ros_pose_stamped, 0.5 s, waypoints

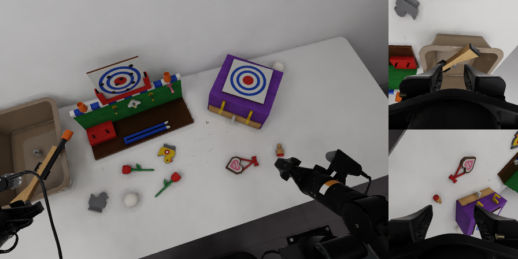R 201 -286 144, 59 6 -80, 57 67 47, 71. L 292 349 194, 48 10 -87, -16 99 3, 32. Camera 130 -7 767, 37 -11 -92, -30 -96 0
right_pose: {position: {x: 0.2011, y: -0.2855, z: 0.1440}, orientation: {x: 0.374, y: 0.873, z: 0.153, w: 0.272}}
right_gripper: {position: 0.0705}
left_pose: {position: {x: 0.2919, y: 0.3485, z: 0.1943}, orientation: {x: -0.073, y: 0.964, z: 0.035, w: 0.252}}
left_gripper: {position: 0.0318}

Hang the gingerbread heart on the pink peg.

right_pose: {position: {x: 0.2356, y: -0.2593, z: 0.1178}, orientation: {x: 0.583, y: 0.796, z: 0.153, w: 0.044}}
right_gripper: {position: 0.0695}
left_pose: {position: {x: 0.2162, y: 0.3346, z: 0.2108}, orientation: {x: -0.079, y: 0.947, z: 0.040, w: 0.309}}
left_gripper: {position: 0.0324}
